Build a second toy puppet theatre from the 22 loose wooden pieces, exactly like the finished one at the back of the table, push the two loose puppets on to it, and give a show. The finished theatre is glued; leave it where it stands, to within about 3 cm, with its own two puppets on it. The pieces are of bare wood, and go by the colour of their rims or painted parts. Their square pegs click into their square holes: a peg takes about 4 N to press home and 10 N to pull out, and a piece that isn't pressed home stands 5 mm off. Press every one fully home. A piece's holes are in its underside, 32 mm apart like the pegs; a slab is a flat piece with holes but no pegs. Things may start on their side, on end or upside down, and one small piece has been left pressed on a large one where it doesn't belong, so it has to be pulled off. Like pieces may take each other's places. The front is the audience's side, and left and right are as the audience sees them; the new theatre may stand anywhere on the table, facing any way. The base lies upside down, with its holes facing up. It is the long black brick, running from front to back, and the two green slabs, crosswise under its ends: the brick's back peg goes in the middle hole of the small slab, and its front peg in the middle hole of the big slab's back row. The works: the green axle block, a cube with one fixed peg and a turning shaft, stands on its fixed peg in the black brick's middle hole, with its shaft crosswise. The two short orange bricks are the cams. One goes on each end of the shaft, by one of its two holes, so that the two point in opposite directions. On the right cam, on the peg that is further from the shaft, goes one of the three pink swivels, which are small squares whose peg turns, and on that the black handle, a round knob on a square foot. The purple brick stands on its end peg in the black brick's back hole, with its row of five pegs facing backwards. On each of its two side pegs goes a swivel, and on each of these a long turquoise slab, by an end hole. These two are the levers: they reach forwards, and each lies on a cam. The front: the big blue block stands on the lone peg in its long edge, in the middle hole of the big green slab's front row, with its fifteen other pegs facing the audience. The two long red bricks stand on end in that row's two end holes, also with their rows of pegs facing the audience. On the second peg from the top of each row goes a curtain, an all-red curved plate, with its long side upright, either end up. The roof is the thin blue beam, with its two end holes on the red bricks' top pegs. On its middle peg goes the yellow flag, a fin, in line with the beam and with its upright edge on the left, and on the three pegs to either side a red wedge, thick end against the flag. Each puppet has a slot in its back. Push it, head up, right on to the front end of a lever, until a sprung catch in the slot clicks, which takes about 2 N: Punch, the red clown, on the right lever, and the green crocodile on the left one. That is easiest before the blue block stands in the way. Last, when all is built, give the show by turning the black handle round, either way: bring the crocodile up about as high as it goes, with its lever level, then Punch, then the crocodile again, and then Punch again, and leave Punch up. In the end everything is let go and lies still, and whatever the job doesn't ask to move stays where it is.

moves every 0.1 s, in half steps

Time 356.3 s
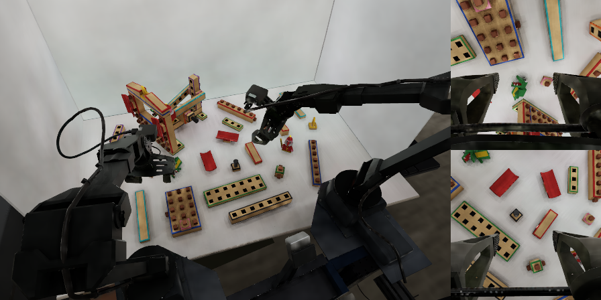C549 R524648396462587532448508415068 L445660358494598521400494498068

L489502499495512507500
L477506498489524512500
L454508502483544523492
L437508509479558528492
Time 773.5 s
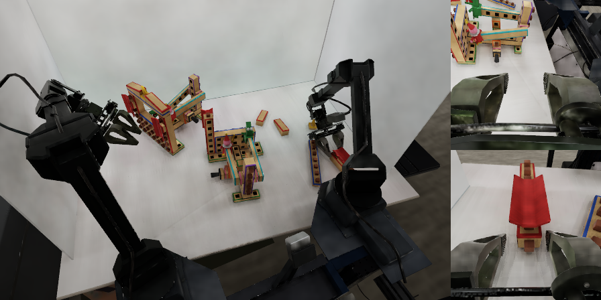C549 R609699413533549420592499538050 L441629373579561488505475403044

R511512464499498498500
R506502482
R503498495
hold
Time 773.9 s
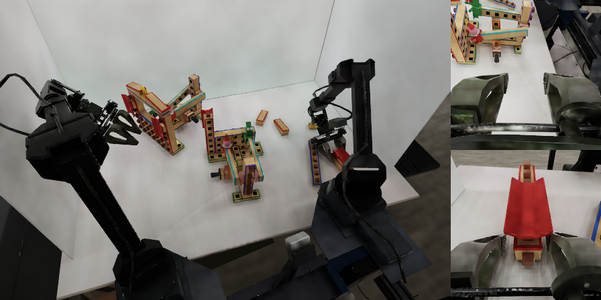C549 R610701409534548419592499539050 L441629373579561488505475403044

R498496504
R501496504
R501496504
R498496504
R498496504
R500498503
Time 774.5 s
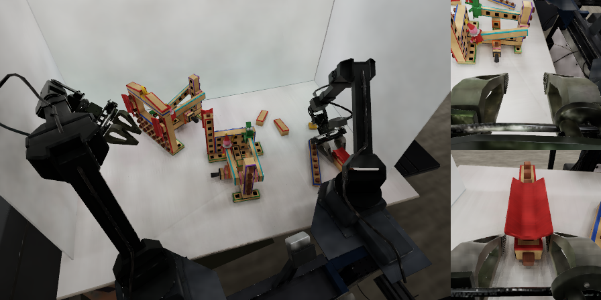C549 R610700409534548420592499539050 L441629373579561488505475403044

hold
hold
hold
R500500500500500500460
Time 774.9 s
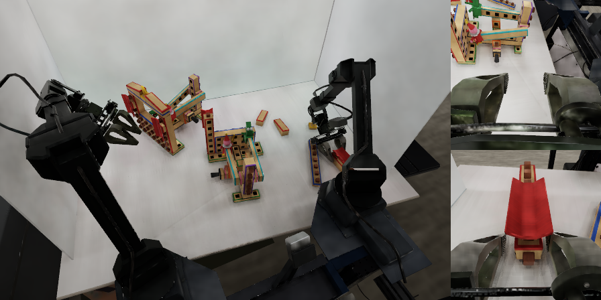C549 R610700409534549420592499539043 L441629373579561488505475403044

R500500500500500500460
R500500500500500500464
R500500500500500500470
R500500500500500500470
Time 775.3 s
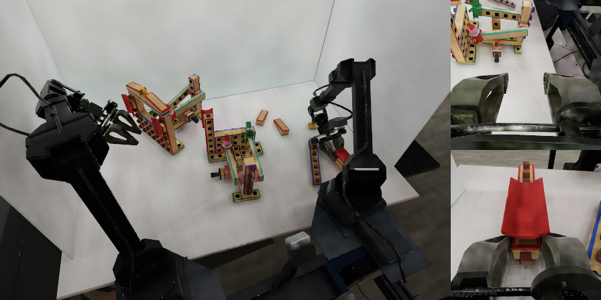C549 R610700409534549420592499539031 L441629373579561488505475403044

R500500500500500500470
R499472498498500501490
R497444497496500501490
R485406507492490515490
R472384516489480528490
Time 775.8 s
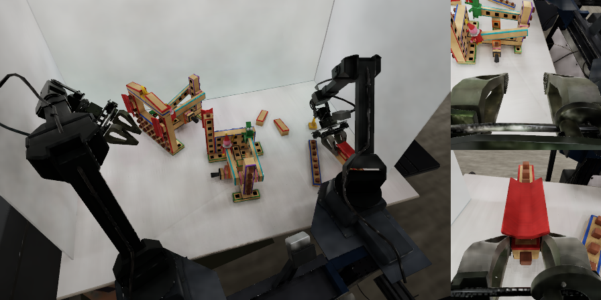C549 R609689410534549420591505542031 L441629373579561488505475403044

R445384534488462547490
R423394548485448563490
R410408551486440573490
R407416554489440576490
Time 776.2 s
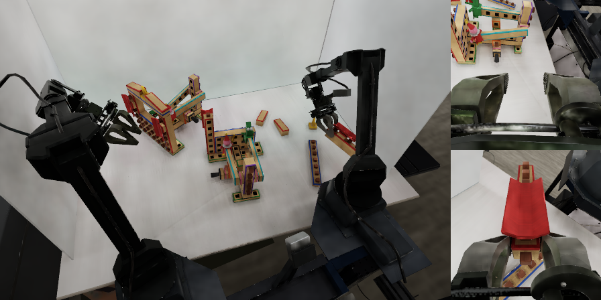C549 R598671417538556426563543565031 L441629373579561488505475403044

R409422547487438577490
R406426541487438577490
R402430534487434577490
R400434531487432580490
